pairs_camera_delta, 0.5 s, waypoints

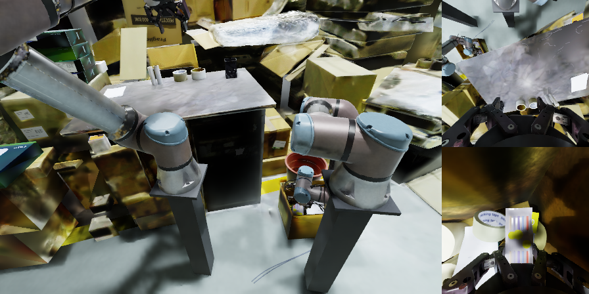R 466 378 1227, 8 81 58, -96 -9 25, 66. L -178 -442 772, 15 45 88, -98 -4 18, 88. Camera 1159, -8 -81 -58

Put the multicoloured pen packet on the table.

R: position x=+1 y=-83 z=-61 rotation rx=+0.2 ry=+0.0 rz=+0.0 grip=-40
